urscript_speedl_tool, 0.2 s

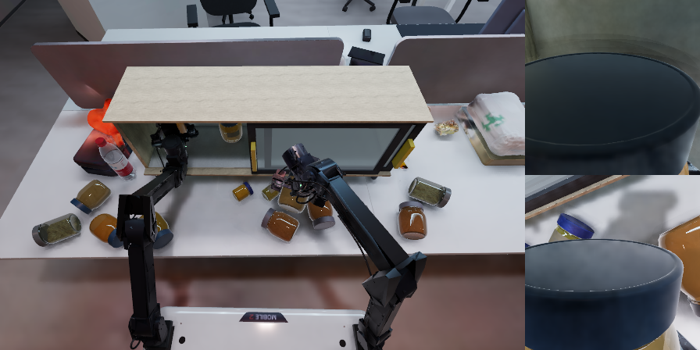R 92 703 371, -9 94 32, 93 19 -32, 87. L -353 722 673, -33 3 94, 94 1 33, 86. Camera 891, -1 85 52, 100 1 0

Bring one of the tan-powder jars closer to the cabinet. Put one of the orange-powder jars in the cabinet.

speedl(in_tool([0.000, -0.001, 0.002, 0.00, 0.00, 0.00]), a=5) # right
rq_move(68) # right
speedl(in_tool([-0.005, -0.004, 0.003, 0.00, 0.00, 0.00]), a=5) # left
rq_move(69) # left
